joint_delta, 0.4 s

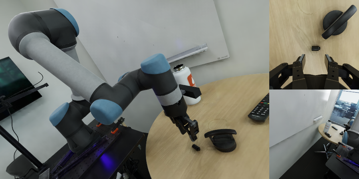R joints -260 -59 113 -144 -90 -57, 510 231 90, -1 0 -100, 93 -38 -1, 43. Camera 771 -50 455, -79 54 -31, 61 63 -48

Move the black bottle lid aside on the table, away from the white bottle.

R499501495500501508499
